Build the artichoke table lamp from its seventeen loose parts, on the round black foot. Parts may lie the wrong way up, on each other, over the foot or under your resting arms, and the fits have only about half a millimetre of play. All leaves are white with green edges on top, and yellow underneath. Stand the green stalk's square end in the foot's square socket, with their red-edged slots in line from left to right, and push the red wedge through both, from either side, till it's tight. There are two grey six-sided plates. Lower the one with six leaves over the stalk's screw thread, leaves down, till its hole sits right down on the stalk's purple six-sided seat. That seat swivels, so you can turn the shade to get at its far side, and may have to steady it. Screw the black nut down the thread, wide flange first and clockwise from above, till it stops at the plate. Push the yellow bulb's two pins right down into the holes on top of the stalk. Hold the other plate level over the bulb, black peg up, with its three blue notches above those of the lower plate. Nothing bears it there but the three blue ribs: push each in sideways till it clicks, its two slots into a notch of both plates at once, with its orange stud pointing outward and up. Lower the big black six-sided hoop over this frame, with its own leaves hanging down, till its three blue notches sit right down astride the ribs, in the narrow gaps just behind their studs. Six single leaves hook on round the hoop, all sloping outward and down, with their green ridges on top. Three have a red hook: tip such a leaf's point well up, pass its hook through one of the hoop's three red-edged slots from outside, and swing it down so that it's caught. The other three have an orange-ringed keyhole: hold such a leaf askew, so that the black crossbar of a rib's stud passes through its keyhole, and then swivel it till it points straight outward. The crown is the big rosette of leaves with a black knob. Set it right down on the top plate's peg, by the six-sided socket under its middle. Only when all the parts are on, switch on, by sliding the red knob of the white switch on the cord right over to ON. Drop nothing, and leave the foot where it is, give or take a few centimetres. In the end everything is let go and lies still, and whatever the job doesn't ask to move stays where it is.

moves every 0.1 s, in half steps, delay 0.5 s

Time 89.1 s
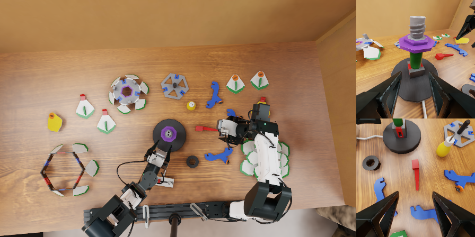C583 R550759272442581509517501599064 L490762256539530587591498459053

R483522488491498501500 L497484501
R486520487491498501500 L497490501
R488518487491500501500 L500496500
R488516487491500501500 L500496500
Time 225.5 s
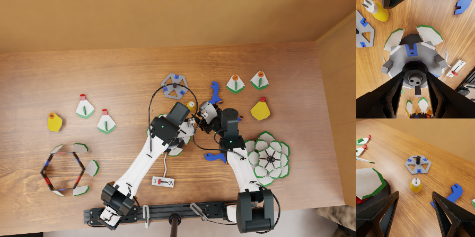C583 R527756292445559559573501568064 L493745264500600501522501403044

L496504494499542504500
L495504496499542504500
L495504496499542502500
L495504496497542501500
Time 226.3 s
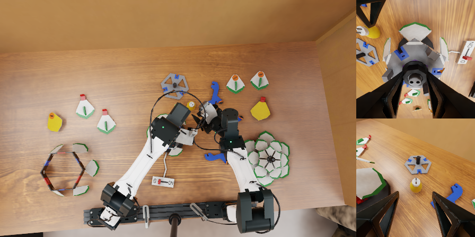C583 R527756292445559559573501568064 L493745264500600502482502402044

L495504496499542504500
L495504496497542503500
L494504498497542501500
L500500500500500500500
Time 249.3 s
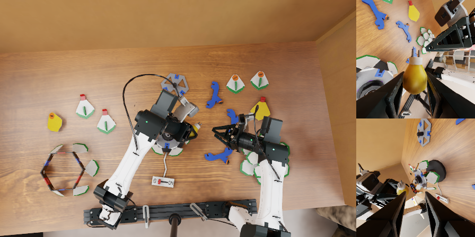C583 R539724265418548531534585460036 L516721264568571483558433454040

R509496511508500496500 L462456482414438491490
R509496511506500496500 L462444481417438490490
R507498511506500496500 L464440483419438491490
R507498511506500496500 L464444483416440492490
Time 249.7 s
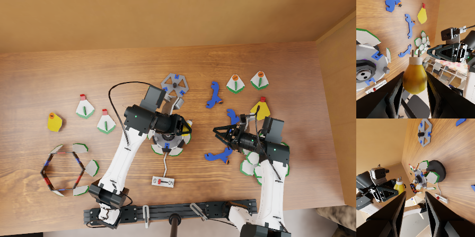C583 R539724265417547531534585461036 L511719265575563480565424500040

R507498511506500496500 L463450485414440491490
R507498511506500496500 L460454486414440491490
R507498511506500496500 L461454484412438491490
R507498509506500496500 L467474484416444492490
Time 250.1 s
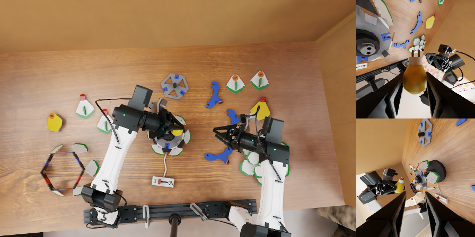C583 R539724265417547531534586461036 L503716266582554482555436554040

R507500509 L476492485419450495490
R506502506 L488516485436466497490
R504502506 L498530489454480497490
R505504504 L502526488472488496490
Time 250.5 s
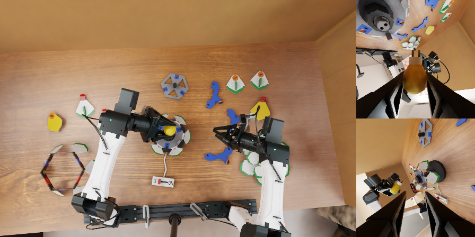C583 R540723265417547531534586462036 L497711267587548489531462587040

R505504504 L504520489480494495490
R505504504 L505514487484496497490
R503504503 L505510487489498496490
R503504503 L505510487489500496490
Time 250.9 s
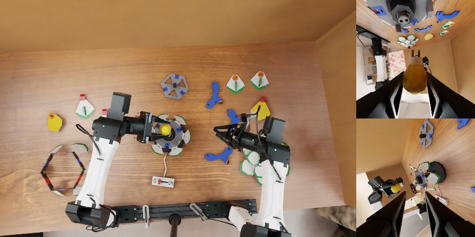C583 R540723266418547532535586463036 L495715267589546493513490599040

R503506503 L505510487491500497490
R503506503 L505512487491500497490
R503506503 L504516489491500497490
R503506503 L502512488489500496490
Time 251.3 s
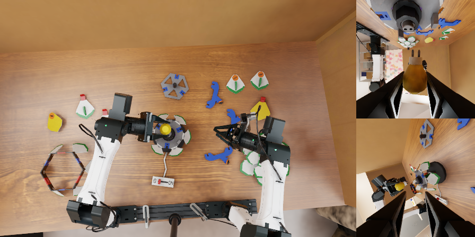C583 R540723266418547532535586463036 L495718268589545493510495599040

R503506503 L504508489491500497490
R503504503 L504508489491500497490
R503504503 L502508488491500497490
R501504503 L502508488491500497490
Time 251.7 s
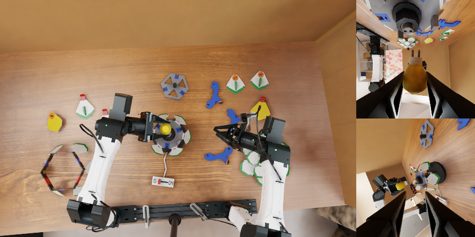C583 R540723266418547532535586464036 L495719268589545493510495599040

R501504503 L504508489491500497490
R499504502 L504508489491500497490
R499504502 L502508488491500497490
R499504502 L502508488491500497490
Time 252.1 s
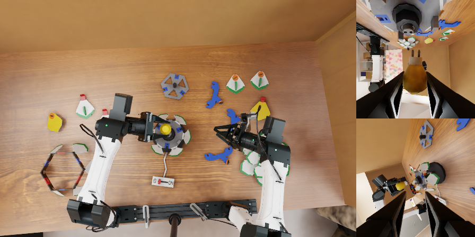C583 R540723266418547532536586464036 L495719268589545493510495599040

R500504500 L504508489491500497490
R500504500 L504508489491500497490
R500504500 L504508489491500497490
R500504500 L502508488491500497490
R500504500 L502508488491500497490
L503504491491500497490
L503502491492500497490
L503502491492500497490
L503502491492500497490
L503502491492500497490
L503502491492500497490
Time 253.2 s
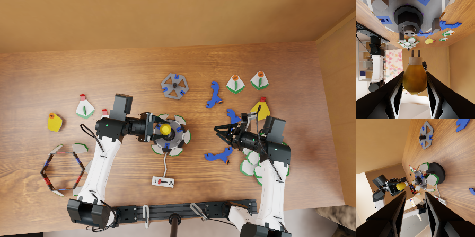C583 R540723266418548532536586464036 L495720267589546493510497599040

L503502491495500496490
L503502491495500496490
L503502491494500498490
L503498491494500498490
L503498491495502496490
L503498491495500496490
L503498491495500496490
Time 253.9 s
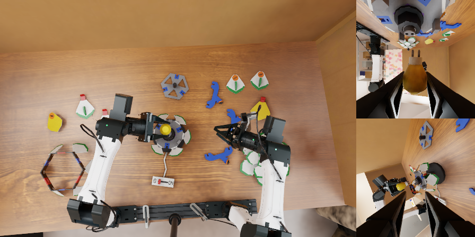C583 R540723266418548532536586464036 L495720267589545493509497600040

L503498491495500496490
L503498491495502496490
L503498491495502496490
L503496491
L503496492
L503496492
L503496492
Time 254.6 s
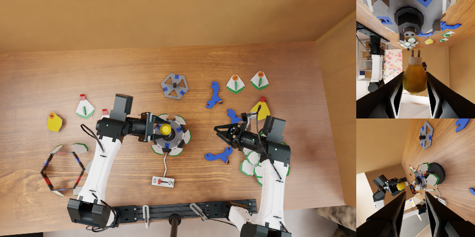C583 R540723266418548532536586464036 L495720267589545493509498600040

L503496492
L503496492
L503496492
L505496493
L502498494
L502498494
L501500496
L501500496
L501500496
L501500496
hold
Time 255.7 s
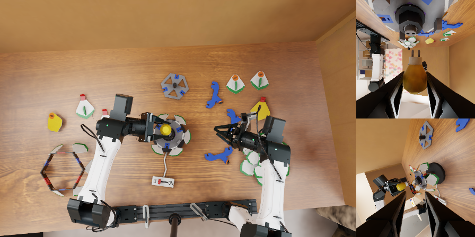C583 R540723266418548532536586464036 L495720267589544492509499600040

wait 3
L504512495
L506520494497500503490
L508528490
L506526494
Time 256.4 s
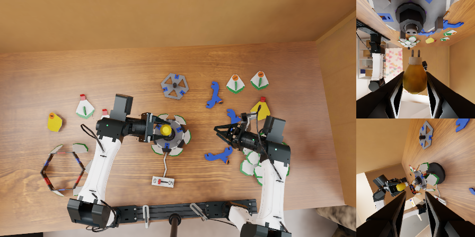C583 R540723266418548532536586464036 L495720267590544492510499600040

L505526493496498505490
L503520492498498506490
L501512496
L500512500
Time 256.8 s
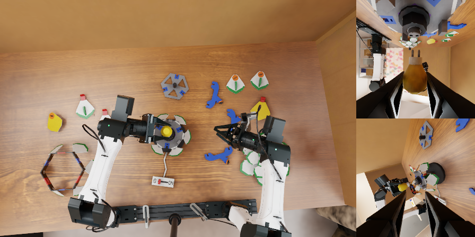C583 R540723266418548532536586464036 L496722265589544490511500599040

L497510503
L497512503
L497514501
L497514503
